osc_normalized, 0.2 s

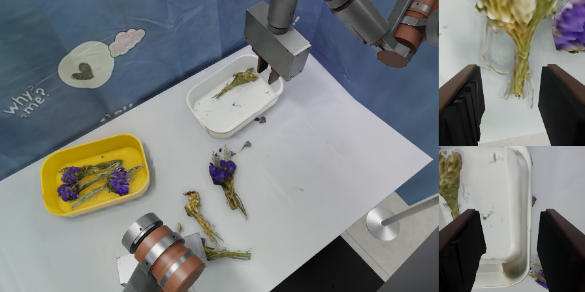R 464 -196 159, -1 1 -100, -100 6 1, 31. L 265 238 75, -11 6 -99, -37 -93 -2, 30. Camera 176 190 809, 31 -26 -92, -64 -77 0

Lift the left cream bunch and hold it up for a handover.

[0.000, 0.000, 0.000, 0.000, 0.000, 0.000, 0.13, -0.001, -0.034, -0.083, -0.062, -0.039, -0.020, 0.16]
